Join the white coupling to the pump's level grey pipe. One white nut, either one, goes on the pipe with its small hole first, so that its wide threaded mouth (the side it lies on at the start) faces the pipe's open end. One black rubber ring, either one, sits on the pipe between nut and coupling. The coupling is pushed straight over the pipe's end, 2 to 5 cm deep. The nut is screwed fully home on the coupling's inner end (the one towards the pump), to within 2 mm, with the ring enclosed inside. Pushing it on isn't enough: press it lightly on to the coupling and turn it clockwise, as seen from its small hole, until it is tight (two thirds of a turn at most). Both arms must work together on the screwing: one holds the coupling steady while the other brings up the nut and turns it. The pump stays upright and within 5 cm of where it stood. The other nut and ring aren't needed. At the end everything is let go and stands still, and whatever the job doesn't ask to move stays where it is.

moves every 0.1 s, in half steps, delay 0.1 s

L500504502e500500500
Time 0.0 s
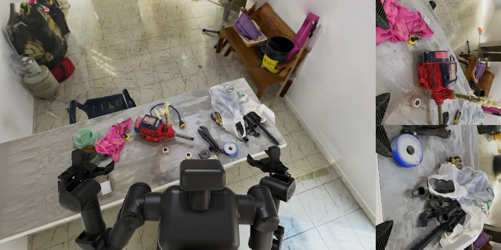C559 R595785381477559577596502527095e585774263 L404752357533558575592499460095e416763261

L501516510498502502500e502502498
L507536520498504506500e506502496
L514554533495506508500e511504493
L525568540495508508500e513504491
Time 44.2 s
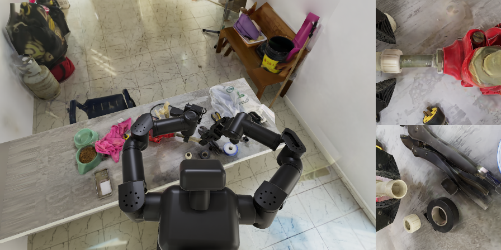C559 R516794399441581503472483405031e612721345 L500796404484598487529517594058e449714361

L494500502500500500486
L496500502500500500490
L500500502500500500460
L500500502500500500460
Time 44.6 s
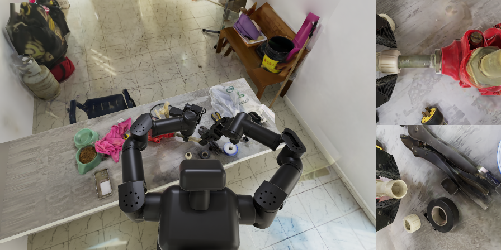C559 R516794399441581503472483405031e612721345 L499796404484598487529517594037e448714361

L500500500500500500465
L500500500500500500465
L500500500500500500465
L502500500506500500490
L504500500512498503490
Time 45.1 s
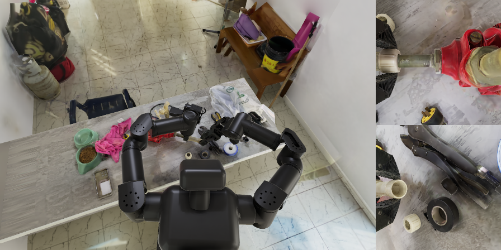C559 R516794399441581503472483405031e612721345 L499796404484598487529517594037e448714361

L506500500512498503490
L506500500510500501490e496516498
L506500500512500501490e496518498
L510502499510498499490
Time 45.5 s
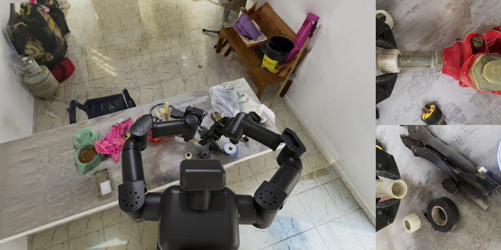C559 R516794399441581503472483405031e612721345 L500796404482598496528509596037e447716361

L508500499508498501490
L506500500518500495490
L508500503531502490490
L508500501533502488490
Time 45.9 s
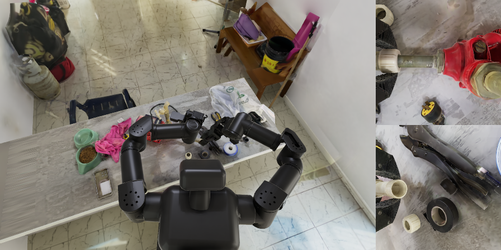C559 R516794399441581503472483405031e612721345 L500796405485598510527494596037e444718360

L506500500531502490490
L506500498533502490490
L506500498533502488490
L506500498531502488490
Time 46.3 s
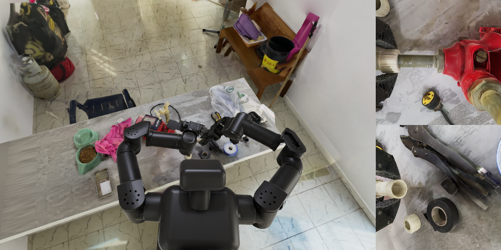C559 R516793399441581503472483405031e612721345 L500795406492594534525469592037e439723358

L508500499531502490490
L508500499533502490490
L506502498533502488490
L506502498535500486490e481596449
